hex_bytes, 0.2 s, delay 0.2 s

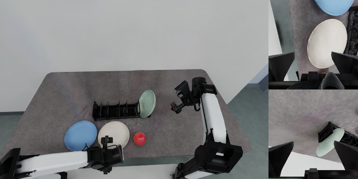R 261 615 421, -24 90 36, -82 1 -57, 92. L -130 751 207, 0 88 47, -1 -47 88, 86. Camera 834, 1 75 66, 100 -1 0

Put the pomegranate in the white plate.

8279018437E181E7EF0008C68567C0800800800006
